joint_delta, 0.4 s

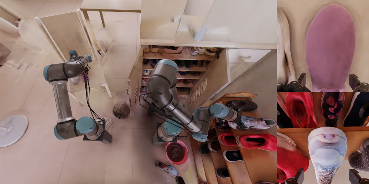R joints -24 -116 150 -181 -71 -12, 33 -763 79, -4 -86 -51, 100 -4 0, 87. L joints 104 -27 62 -112 -91 174, 687 611 -340, -20 -7 -98, 35 -94 -1, 88. Camera -199 -47 860, 48 -1 -87, 2 -100 2

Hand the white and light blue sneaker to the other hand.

R531686493268487528501 L500499500498499500499
